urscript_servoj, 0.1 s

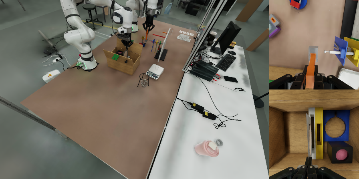R joints -33 -41 66 -144 42 117 90, 339 -274 209, -1 1 -100, -100 -8 1, 2. L joints -60 25 11 -84 -7 111 -147, 443 -13 299, 1 -9 -100, 99 17 0, 15. Camera 847 -1159 868, -23 55 -81, 88 47 7
servoj([-0.5835, -0.7088, 1.1451, -2.5095, 0.7315, 2.0416, 1.5764]) # right
rq_move(250) # right
servoj([-1.0473, 0.4322, 0.1867, -1.4590, -0.1274, 1.9430, -2.5662]) # left
rq_move(212) # left

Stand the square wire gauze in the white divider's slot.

servoj([-0.5937, -0.7006, 1.1899, -2.5314, 0.7396, 2.0801, 1.5839]) # right
rq_move(255) # right
servoj([-1.0471, 0.4351, 0.1868, -1.4541, -0.1276, 1.9396, -2.5674]) # left
rq_move(255) # left
